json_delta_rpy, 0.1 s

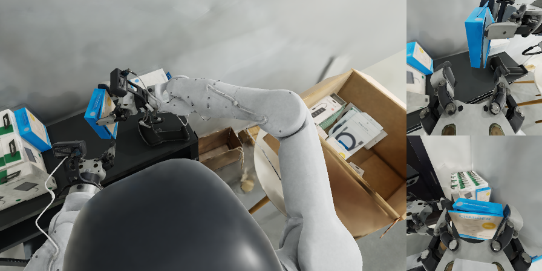R 597 33 461, 34 94 1, 94 -34 0, 113. L 516 83 401, 90 -38 -21, -39 -92 0, 87. Camera 77 -36 1081, 41 -22 -88, -48 -88 0

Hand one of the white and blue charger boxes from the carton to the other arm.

{"right": {"position": {"x": 1.2, "y": 3.7, "z": -0.7}, "rotation": {"roll": 0.1, "pitch": -0.3, "yaw": 1.3}, "grip": 0.85}, "left": {"grip": 0.72}}
